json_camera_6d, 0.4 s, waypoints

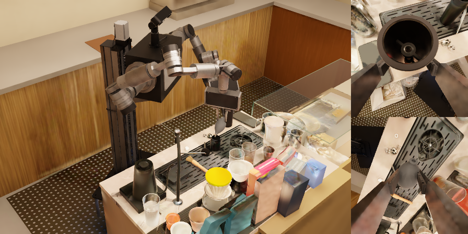R 218 19 1922, 4 77 64, 94 18 -27, 30. L 275 -25 2117, 21 98 0, -94 20 -28, 52. Base. Camera 1252, 0 -83 -56
{"right": {"position": [0.218, 0.019, 1.922], "rotation": [0.328, -0.610, 0.721, 0.944, 0.182, -0.274], "gripper": 0.030}, "left": {"position": [0.275, -0.025, 2.117], "rotation": [0.274, -0.062, -0.960, -0.939, 0.196, -0.281], "gripper": 0.052}, "base": [0.000, 0.000, 0.000]}

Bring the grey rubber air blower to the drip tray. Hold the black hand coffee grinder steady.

{"right": {"position": [0.198, 0.082, 1.877], "rotation": [0.234, -0.354, 0.905, 0.971, 0.129, -0.201], "gripper": 0.019}, "left": {"position": [0.275, -0.025, 2.117], "rotation": [0.274, -0.062, -0.960, -0.939, 0.197, -0.281], "gripper": 0.011}, "base": [0.000, 0.000, 0.001]}
